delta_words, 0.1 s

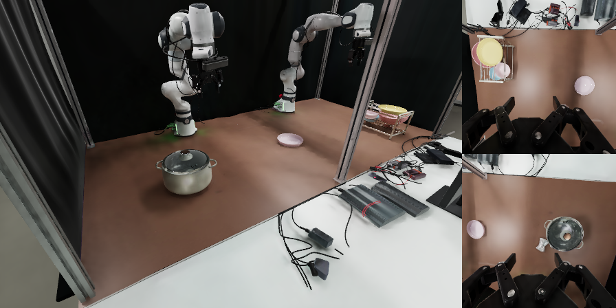R -102 275 1017, 5 100 7, -79 9 -60, 88. L 834 233 1563, 4 100 -5, -84 1 -54, 88. Camera 726, 0 51 86, 100 0 0

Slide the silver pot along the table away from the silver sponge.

R left 62 down 40 near 16 tipnear 2 ccw 11 tipright 3
